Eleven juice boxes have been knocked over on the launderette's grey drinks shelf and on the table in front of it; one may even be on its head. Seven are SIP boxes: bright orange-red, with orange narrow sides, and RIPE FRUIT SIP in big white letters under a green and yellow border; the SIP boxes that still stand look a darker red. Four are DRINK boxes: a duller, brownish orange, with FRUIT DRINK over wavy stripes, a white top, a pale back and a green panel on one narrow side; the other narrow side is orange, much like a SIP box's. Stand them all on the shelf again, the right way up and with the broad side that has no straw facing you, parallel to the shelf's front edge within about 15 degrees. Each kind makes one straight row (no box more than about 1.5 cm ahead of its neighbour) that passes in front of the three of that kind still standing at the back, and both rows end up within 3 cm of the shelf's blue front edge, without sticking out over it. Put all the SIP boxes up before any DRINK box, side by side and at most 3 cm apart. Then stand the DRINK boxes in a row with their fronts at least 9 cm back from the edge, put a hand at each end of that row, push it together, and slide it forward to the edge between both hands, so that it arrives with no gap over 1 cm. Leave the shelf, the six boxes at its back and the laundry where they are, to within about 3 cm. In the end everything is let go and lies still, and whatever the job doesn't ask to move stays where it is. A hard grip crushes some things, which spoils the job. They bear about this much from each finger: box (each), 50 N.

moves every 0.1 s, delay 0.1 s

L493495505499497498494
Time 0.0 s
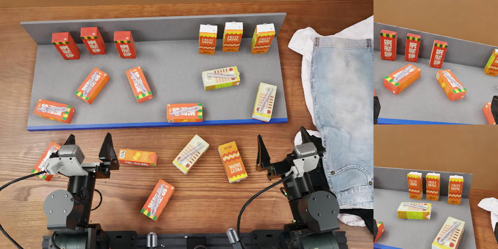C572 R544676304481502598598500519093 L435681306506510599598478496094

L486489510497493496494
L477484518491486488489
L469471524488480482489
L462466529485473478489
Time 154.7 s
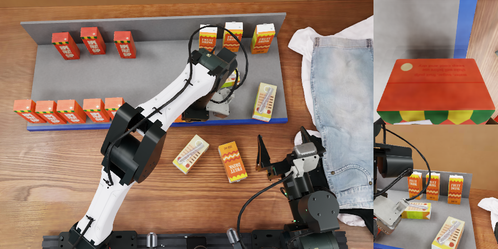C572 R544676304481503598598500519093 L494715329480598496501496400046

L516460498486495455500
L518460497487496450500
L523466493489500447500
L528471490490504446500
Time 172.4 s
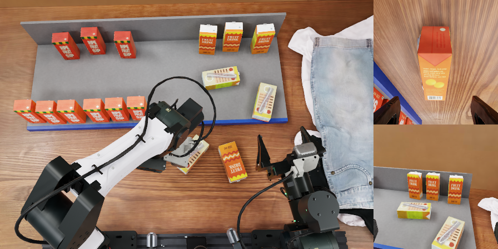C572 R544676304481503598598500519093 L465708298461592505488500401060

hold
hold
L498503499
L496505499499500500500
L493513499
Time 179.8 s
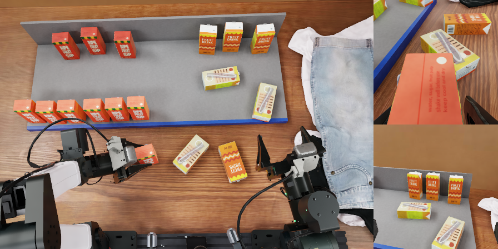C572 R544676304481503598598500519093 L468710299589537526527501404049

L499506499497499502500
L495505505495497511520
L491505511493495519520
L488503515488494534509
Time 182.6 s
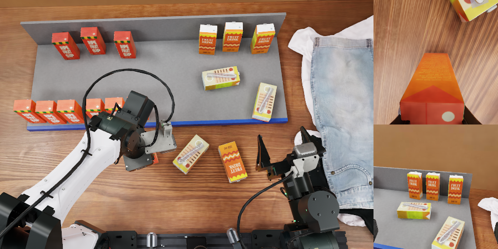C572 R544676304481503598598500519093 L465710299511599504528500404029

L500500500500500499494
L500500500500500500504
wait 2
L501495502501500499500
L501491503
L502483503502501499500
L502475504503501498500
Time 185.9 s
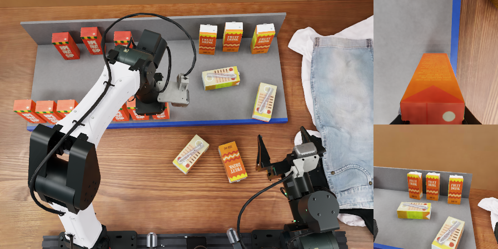C572 R544676304481503598598500519093 L474703330512599503502503400029

L500497500
L500497500
L500497500
L500497500
L500498500
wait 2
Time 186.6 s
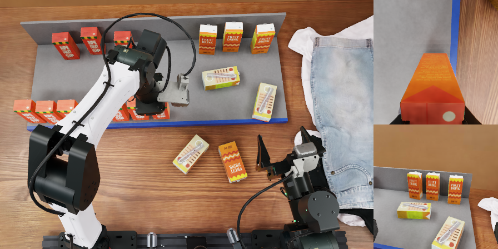C572 R544676304481503598598500519093 L474703330512599503502503400029

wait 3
L500504500498500500500
L499509499497500501500
L500511499497500501500
L500512499496500501500
L500512499496500501521
L500512499496500501521
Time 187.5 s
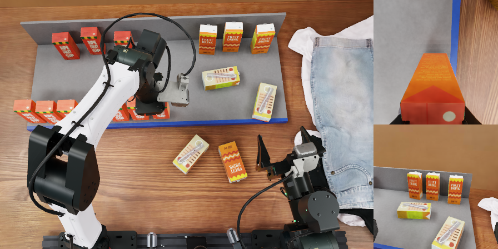C572 R544676304481503598598500519093 L474703330513599503502503400037

L500512499496500501512
L499512499496500501500
L499512499496500501500
L499509499497500501500
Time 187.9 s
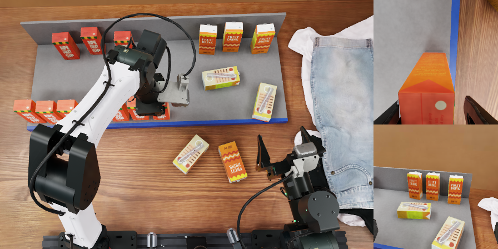C572 R544676304481503598598500519093 L474705330512599501502500400049

R498494505499499498494 L499497502500500500520
R497489510499499497494 L499486505503500499520
R494479520496498490489 L498477506504500499510
R493466525497496485489 L498470506504500499500
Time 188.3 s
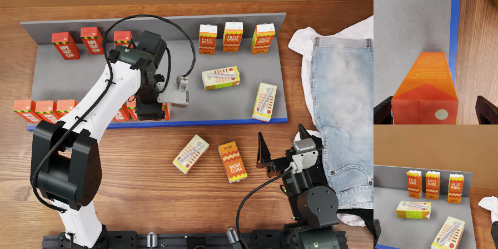C572 R543676307481507598598498519083 L473705330512599500502500400068

R489462535494492476489 L493462501504495499500
R487465540491488469492 L489457498504491499500
R485474544487482464500 L480455490508477498500
R484480544486477462500 L473454486512464497500
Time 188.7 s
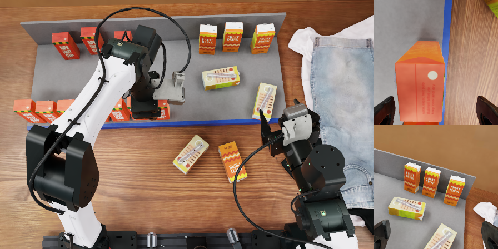C572 R541668320478530593593477530071 L470697329512599500510499400069

R483483545486472465500 L467461477513456495500
R483485546487468467500 L464472475513451494500
R483489547488463472500 L464482475511450493500
R482495549489460476500 L463485475511449492500
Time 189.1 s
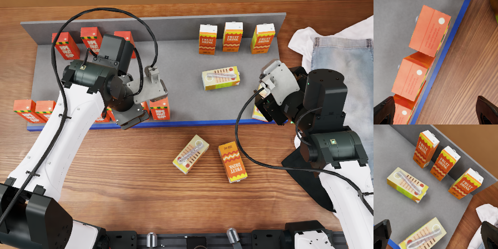C572 R537668335470564571569463563071 L460686322516597521551510415069

R482506547489457482500 L463486476511450490500
R483514545489455487500 L463486476512450488500
R485525538490454494500 L463486477512451487500
R486532535491454499500 L464487477512451486500
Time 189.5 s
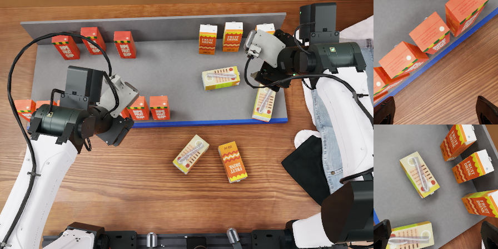C572 R534677350457585531526479594071 L448681314513590542589508455069

R487540526491457505500 L462487476512454486500
R488543523492460510500 L460487475512457487500
R490548519493468513500 L465489478509468492500
R492551520495476514500 L472492482505478497500
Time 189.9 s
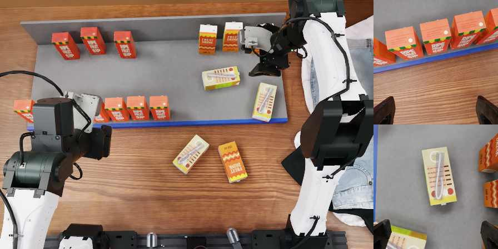C572 R532694356446584497492498600071 L436676307506582557600499492069

R494541515497486510500 L483498489502487500500
R495529511499493507500 L489503492500492501500
R496511506501497505500 L493503495500494502500
R496500504501498505500 L493503495500495502500
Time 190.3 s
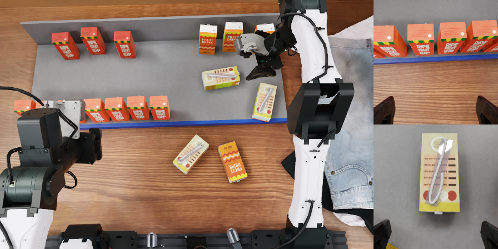C572 R532704359444582491484500599071 L434675306504582557600497498069

R496499502500499505500 L494502496500496502500
R497501501500499504500 L494502496500496502500
R497504500499500504500 L495501497500497502500
R497504500499500504500 L496501498
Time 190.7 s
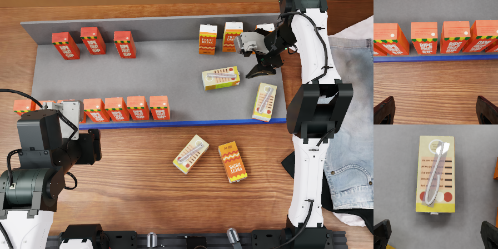C572 R532703359443582491483499599071 L433675305501582558600498500069

R498505499498500503500 L498501498
R499505499
R500504500
hold
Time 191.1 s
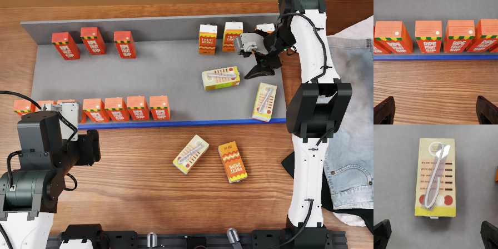C572 R531705359441580490483500599071 L432676305500582558600499501069

R501497500
R500496501
R500497501
R500497501
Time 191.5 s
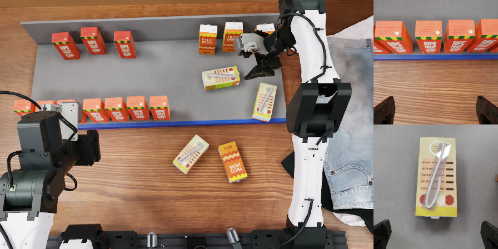C572 R531704360440580490483499599071 L432676305500582557600499501069

hold
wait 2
R498501498
R495502496499500500500
R489512494498501500500
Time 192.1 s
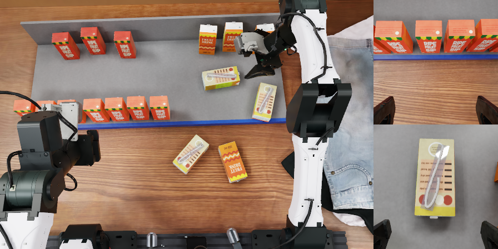C572 R531705359440580489483500599071 L432676305500582557600499501069

R484517494498501500500
R481518493
R477513494
R478508495502500500500
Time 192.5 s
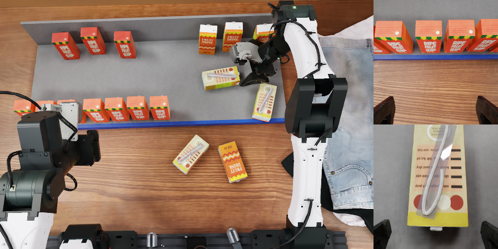C572 R527719359441580488483502599071 L432676305500582557600499501069

R482503496
R486497496
R488498495501501500500
R490498495500500499494
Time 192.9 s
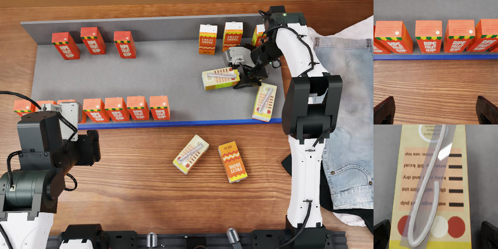C572 R525720359439579491484499599071 L432676305500582557600499501069

R492497493499500498494
R493497495499500498489
R495497495500500498489
R496497496500500498489
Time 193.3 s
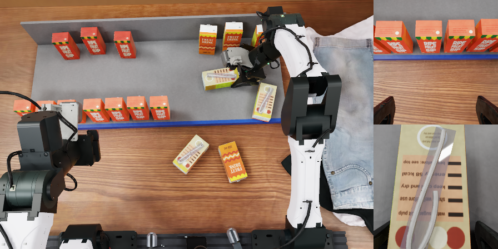C572 R524720359439579491484499599056 L432676305500582557600499501069

R496497495499500498489
R497497496500500498489
R498498498500500498489
R499498498500500499494
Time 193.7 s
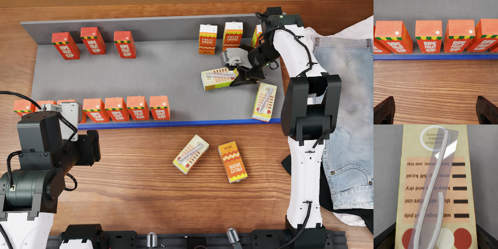C572 R523720358440579490484500599048 L432676305500582557600499501069

R499498499500500499494
R500498500501500499494
R500498500501500500504
R500498501
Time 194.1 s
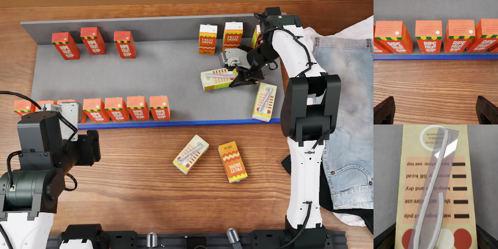C572 R523720358441580490484500599048 L432676305500582557600499501069

R500498501
R500498501
R500498501
R500498501
R500498501
R500498501
R500498501
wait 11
R500494503
R500489504502500500500
R499479505501502500500
R499469507499505500500
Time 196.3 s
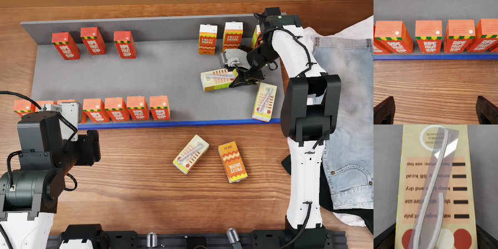C572 R523720357441580489484502599048 L432676305500582557600499501069

R499453505491515500500
R499443503482525499500
R501447496474534498500
R503458492470539498500
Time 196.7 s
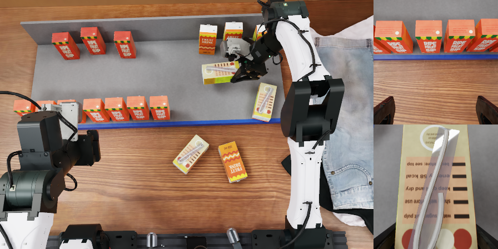C572 R523702355441580487506521598048 L432676305500582557600499501069

R504472483465541497500
R506477479463542497500
R509480474461543497500
R510484472461544496500
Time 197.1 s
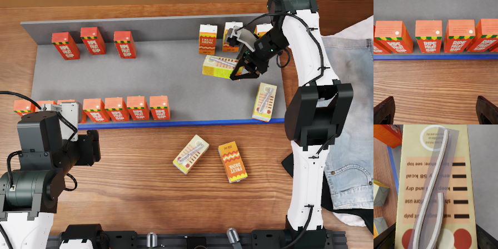C572 R523695349440578483538547580048 L432676305500582557600499501069

R510487471460543496500
R509488472461543496500
R508490474461543495500
R509491474461542495500
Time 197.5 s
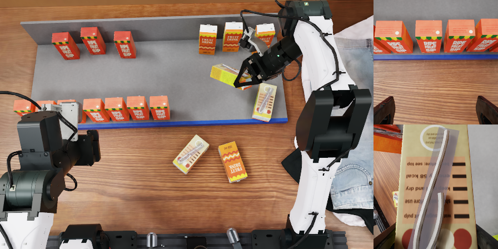C572 R527691337437575478569567528048 L432676305500582557600499501069

R509491475461542495500
R509492475461542495500
R509492475461541494500
R508492475461541494500
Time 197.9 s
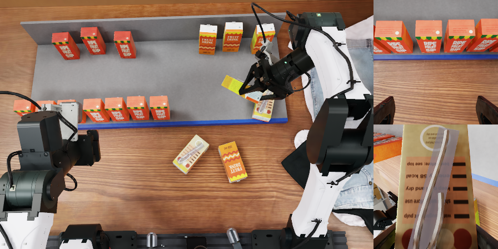C572 R530688328434571476575561474048 L432676305500582557600499501069

R508492475461541494500
R508492475460540494500
R509492475460540494500
R509492474459539495500
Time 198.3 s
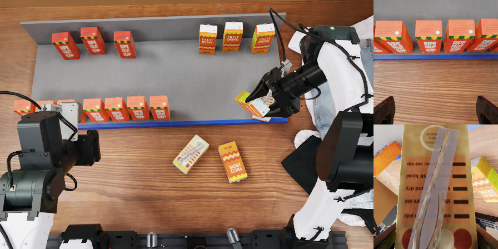C572 R532686320430568477562542434048 L432676305500582557600499501069

R508506474460537495500
R507520477461534496500
R504538486470525497500
R502549494478518499500
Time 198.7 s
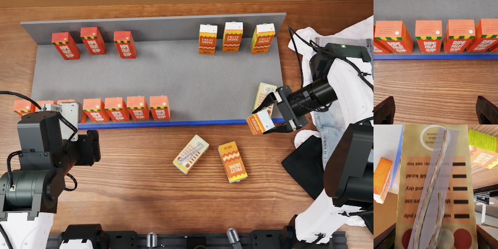C572 R535691312426564478538512408048 L432676305500582557600499501069

R501544499486510500500
R501539499489506502500
R501530499491504502500
R501524499492503502500
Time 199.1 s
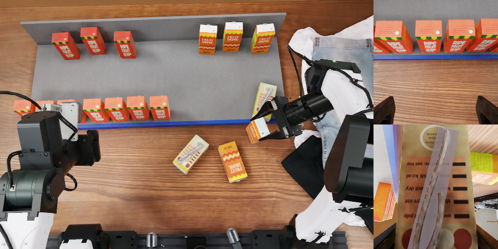C572 R535702313426564480532508406048 L432676305500582557600499501069

R501516499493503502500
R501514499493503502500
R500512498493503502500
R500511498493503502500
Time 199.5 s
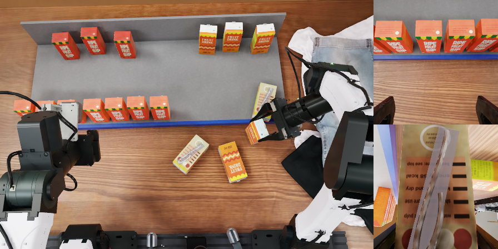C572 R535703313426564480532508406048 L432676305500582557600499501069

R501511498492503502500
R501511498493503502500
R501509498494502502500
R500504499497501501500
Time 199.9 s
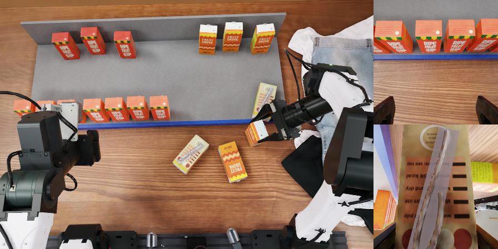C572 R535705312425562478530503405048 L432676305500582557600499501069

hold
hold
hold
R500505498497500500500
R500509497495500501500
